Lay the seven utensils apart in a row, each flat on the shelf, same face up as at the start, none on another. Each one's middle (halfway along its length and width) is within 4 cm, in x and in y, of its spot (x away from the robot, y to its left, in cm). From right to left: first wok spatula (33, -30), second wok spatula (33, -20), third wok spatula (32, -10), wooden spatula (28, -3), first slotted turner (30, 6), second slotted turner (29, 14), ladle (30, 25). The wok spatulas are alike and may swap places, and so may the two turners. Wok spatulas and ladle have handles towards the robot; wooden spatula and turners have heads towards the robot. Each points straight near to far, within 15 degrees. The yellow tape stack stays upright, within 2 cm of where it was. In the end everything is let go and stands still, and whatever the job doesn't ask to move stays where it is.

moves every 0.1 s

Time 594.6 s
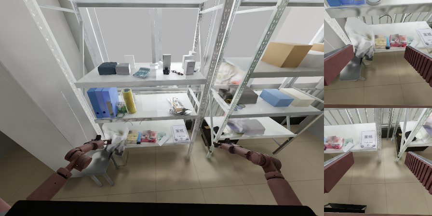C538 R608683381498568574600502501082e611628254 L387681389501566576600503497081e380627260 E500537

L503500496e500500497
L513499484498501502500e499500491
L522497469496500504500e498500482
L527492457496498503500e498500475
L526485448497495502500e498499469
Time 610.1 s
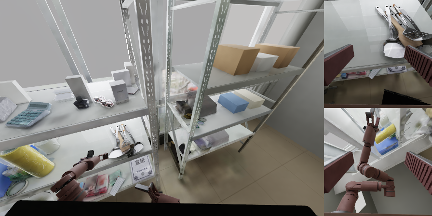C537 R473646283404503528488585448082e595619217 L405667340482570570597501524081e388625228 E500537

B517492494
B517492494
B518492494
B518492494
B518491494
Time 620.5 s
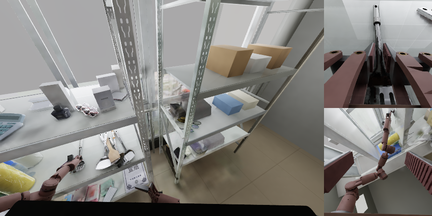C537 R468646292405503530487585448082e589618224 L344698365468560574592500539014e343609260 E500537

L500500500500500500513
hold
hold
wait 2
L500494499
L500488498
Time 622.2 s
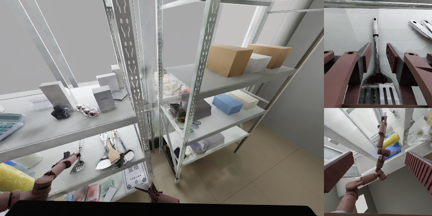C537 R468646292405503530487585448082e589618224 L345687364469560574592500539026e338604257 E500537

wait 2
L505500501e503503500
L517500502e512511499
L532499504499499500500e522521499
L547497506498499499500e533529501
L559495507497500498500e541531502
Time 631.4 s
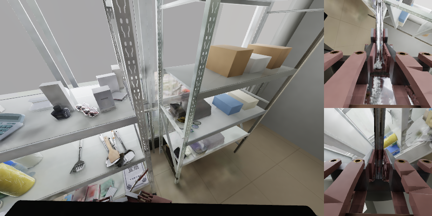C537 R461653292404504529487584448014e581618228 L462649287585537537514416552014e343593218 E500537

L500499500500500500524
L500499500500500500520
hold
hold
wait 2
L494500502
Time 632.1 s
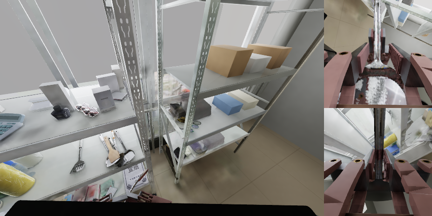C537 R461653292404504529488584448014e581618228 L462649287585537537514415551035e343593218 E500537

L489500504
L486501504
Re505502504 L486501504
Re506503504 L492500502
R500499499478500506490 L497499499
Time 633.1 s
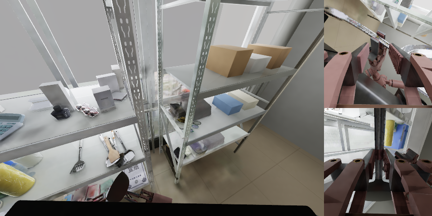C537 R461653293404504529471496404014e585620232 L456648287585537537514415552035e341589217 E500537

R500500499452501513490 L498497496
R500500499452501513490 L498497496
R500501499452501513490 L499498496
R500501499452501513490 L499498497
R501502499452501513490 L498497497
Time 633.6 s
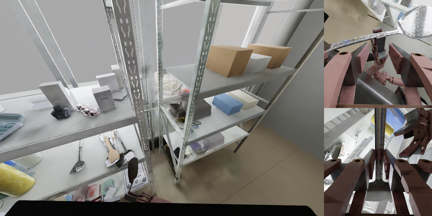C537 R461652293404503529482415450014e590622237 L455646285585537537514415552035e341586215 E500537

R501501498452501513490 L499497496
R500502498451501513490 L499498496
R500502498451501513490 L499497496
R500502498452501513490e503501504 L498497497
R500502498452501513490e502500503 L498497497
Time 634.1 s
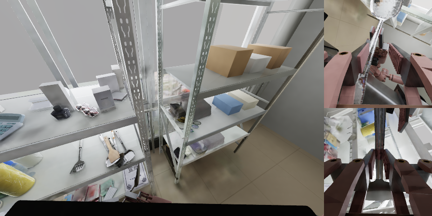C537 R461652293404503529510409540014e593624240 L455644283585536537513415551035e341584213 E500537

R500502498473500507490 L505499496
R501503497494499501490 L511499496
R501503499 L512498496
R500503498e496498493 L511499497
R500503498e495497491 L510499498
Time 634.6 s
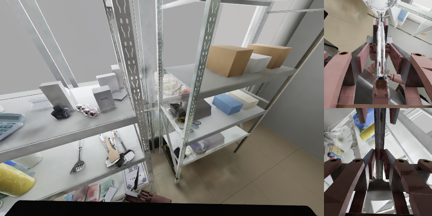C537 R461651293404502528513415551014e592624240 L459645281585537537514416552035e342586212 E500537

R501504499 L507499499
R501502501 L503499499500500500465
L500499500500500500465
L500499500500500500476
L500500500500500500485
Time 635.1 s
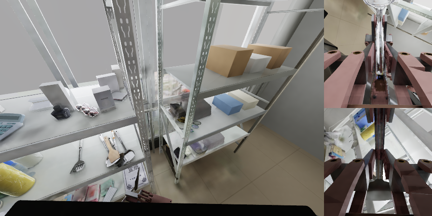C537 R461652293404503528513416552014e592623239 L461645281585537537514416552016e343587212 E500537

L500500500500500500484
L500500500500500500484
R500500500500500500524
R501500500500500500524
R500499500500500500520
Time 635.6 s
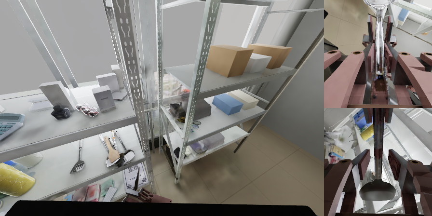C537 R461652293404503528513416552032e592623239 L461645280585537537514416552017e343587212 E500537

R500500500500500500505
hold
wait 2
R504495499 L496495501
R507490498 L492490502
R509489497 L491489502
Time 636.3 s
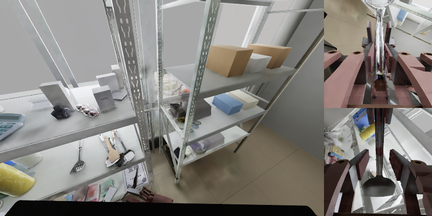C537 R463650293404503529513416552036e594624238 L459642282585536538514415551017e342585212 E500537

R509489497 L491490501
R509490497 L491490502
R509490497 L492491502
R505495498 L496495501
L499498500
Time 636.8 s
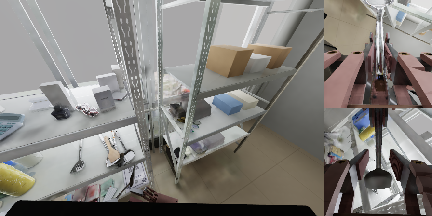C537 R466645292404502529513415552036e600624237 L455638283585537538514415551017e339581213 E500537

L500499500
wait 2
L499504502501500501490e501502501
L498515508503500504490e503510504
L497528519507500509490e505520509
L495539532511500513490e508530515
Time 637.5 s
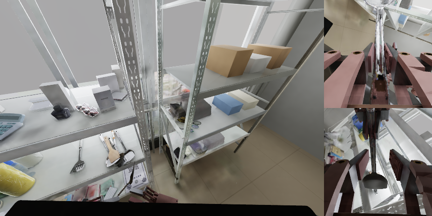C537 R466645292404502529513415552036e600624237 L454645286583541539520414547017e339585215 E500537

L492545545514499515490e511537521
L489546561516498517490e515542528
L486542575518496519490e516544537
L485534586520495519490e519543542
L484522596521493519490e523540546
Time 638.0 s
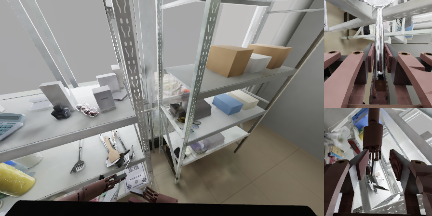C537 R466645292404502529513415552036e600624237 L447671325562551560550416520017e349608233 E500537

L483509600520491518490e524535549
L484495597519491515490e525529550
L486485591518491513490e524522549
L487479581516491511490e522516545
L490477565513493509490e519510538
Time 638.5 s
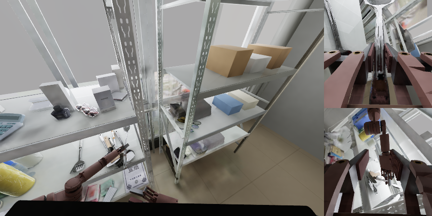C537 R466645292404503529513415552036e600624237 L439668371537541583569427505017e361621256 E500537

L493478547510495506490e515506528
L497485528506497503490e509503517
L499493511e504501507
L500498502
hold
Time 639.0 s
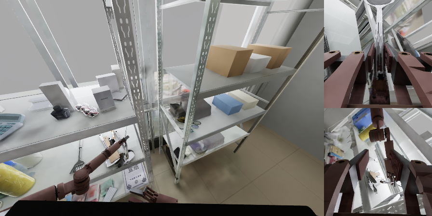C537 R466645292404503529513415552036e600624237 L437664381532536588572430502017e365623263 E500537

hold
hold
L499502503499499501490e502500503
L497508510499497502490e508502509
L496515519498495504490e515504516
L495522527496493506490e522504524
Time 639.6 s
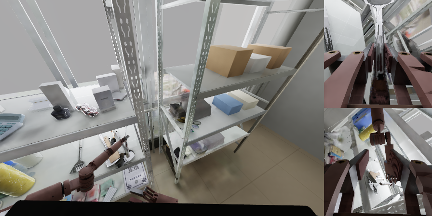C537 R466645292404503529513415552036e600624237 L435669387525540588575434508017e370623268 E500537

L495526532495492507490e528503531
L496527535494492508490e532501536
L497526534493491509490e537498539
L499524532492491511490e540493541
L502520528490492511490e542489542
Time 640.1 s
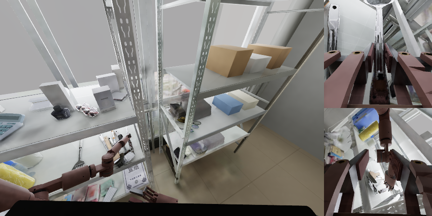C537 R466645292404503529513415552036e600624237 L432686403501555584583452530017e388623286 E500537

L503514522490493511490e541484539
L504509517490494512490e539481536
L504504512490496511490e537479532
L505498508492497510490e532479525
L503496504493497509490e527481520
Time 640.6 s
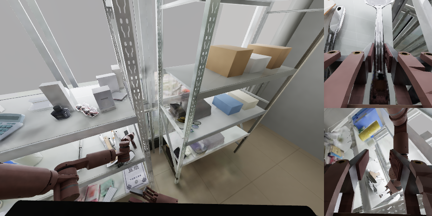C537 R466645292404503529513415552036e600624237 L432691409480567572586477545017e407614302 E500537

L503495502495498506490e520484514
L502495501497499503490e511491508
L501497501e504496503
hold
hold
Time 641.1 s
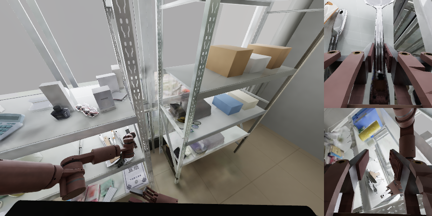C537 R466645292404503529513415552036e600624237 L433690409476569569587483547017e412610306 E500537

hold
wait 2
L500506501
L499512502
L499512502
L500511503
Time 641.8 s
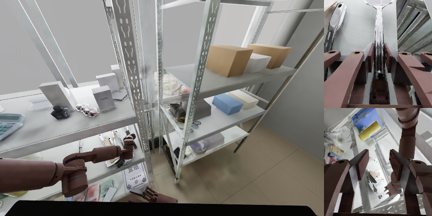C537 R466645292404503529513415552036e600624237 L432695410476569568586483547017e414608308 E500537

L500512503
L500508503
L500504502
L501503501
L501503501
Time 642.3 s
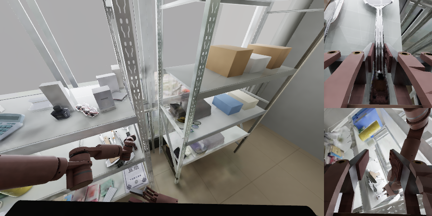C537 R466645292404503529513415552036e600624237 L432699411476569568586483547017e420602311 E500537

L501502501
L501501500500500500515
L500500500500500500515
L500500501500500500513
hold
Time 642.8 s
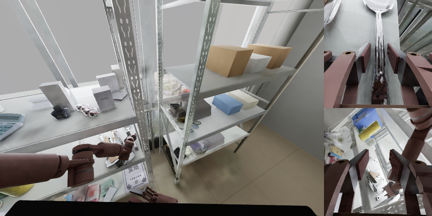C537 R466645292404503529513415552036e600624237 L432699411477569569587482547029e423599313 E500537

hold
hold
hold
L500493499500500500505
L500487499500500501505
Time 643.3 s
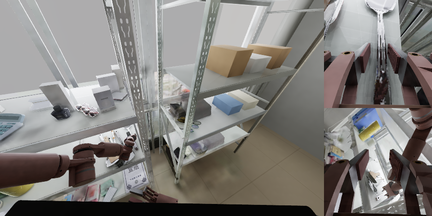C537 R466645292404503529513415552036e600624237 L432698411475568569587484547032e426598312 E500537

L502490498e473530482
L504488498500501499509e456550473
Re498499496 L499484501501501500509e441569465
Re495497490 L500476505502501501506e422582465
Re494497488 L504472507503500500500e403587472
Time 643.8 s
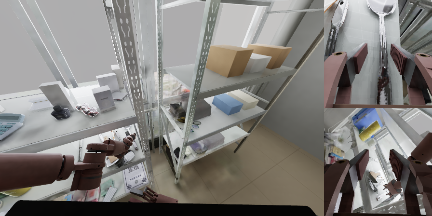C537 R466646292404503529514416552036e601624239 L432693408476570568587484547041e443588307 E500537

Re494497488 L504476505e385591481
Re494497488 L501482502e374598485
Re493497487 L500487504e369602487
Re493496486 L500492504e364606490
Re492496485 L499494504e363608490
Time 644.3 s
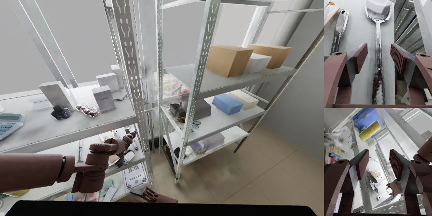C537 R466646291404503529513416552036e602624240 L433689408476569568587484547041e448585305 E500537

Re492496485 L499494504e362608490
Re492496485 L499494504e362608490
Re492496484 L499494504e362608490
Re492496484 L500496503e362609490
Re492496484 L500498502e361609491
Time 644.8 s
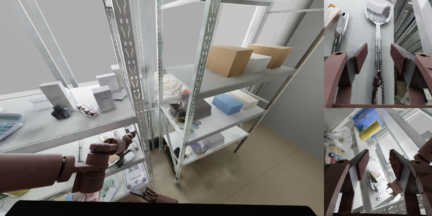C537 R466646291404503529513416552036e602624240 L432688409476569568587483547041e448585305 E500537

Re492496484 Le361609490
Re492496484 Le362609490
Re492496484 Le362609490
Re492496484 Le362609490
Le500500500
L500501501501500501500e498502501
L500503502e494504503
L500504502502498501500e491506505
L498506502503497501500e488509506
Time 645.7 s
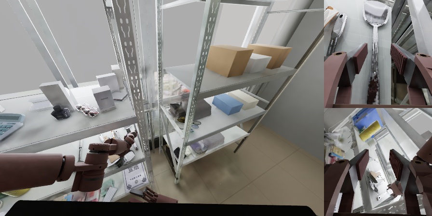C537 R466646291404503529513416552036e602624240 L434688411474566570586483548041e446586306 E500537

L497507501502496501500e486510506
L493505499502495502500e484511507
L491504497502494502500e482511507
L488503495502493503500e480513507
L484501492501492503500e478513506
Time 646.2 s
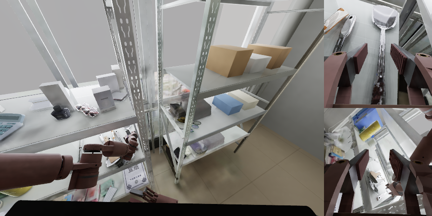C537 R466646291404503529513416552036e602624240 L429690409464562570581485556041e436593310 E500537

L481500489499491503500e479511506
L479497487498490502500e478512505
L477496484498489503500e479512503
L477495482497489503500e479511504
L478493482497491503500e476510504
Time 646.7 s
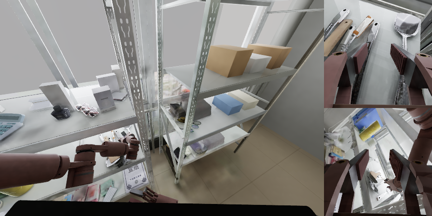C537 R466646291404503529513416552036e602624240 L419688402449562560571491570041e427598312 E500537

L479491482496492503500e474511503
L479492482495493503500e480509501
L483492484496494502500e483507501
L485494486497494501500e485506501
L489495489498496501500e489504500
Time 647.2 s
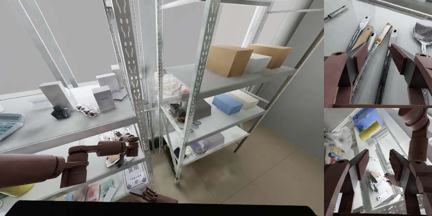C537 R466646291404503529513416552036e602624240 L409683394439562549562499578041e418602313 E500537

L494496494e492503500
L497499498e496501500
hold
hold
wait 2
L501502498499500499500e499501499
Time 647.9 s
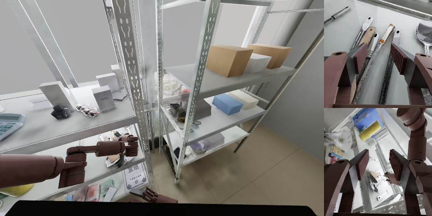C537 R466646291404503529513416552036e602624240 L407683392438563547561500579041e415603313 E500537

L503507495497503499500e494506496
L505513491496506498500e487513491
L505517487495507497500e480518486
L502517485495508496500e476521481
L498513485497508496500e472523477
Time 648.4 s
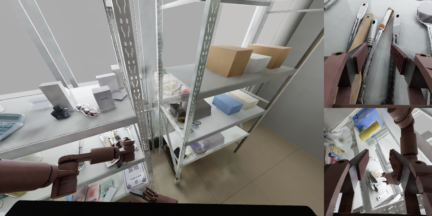C537 R466646291404503529513416552036e602624240 L410689387448569550571502571041e406611306 E500537

L492508484498507497500e471523474
L487502485499507498500e471520472
L482496486500506499500e471518471
L478491488501504500500e474514472
L478489491502503500500e478510476
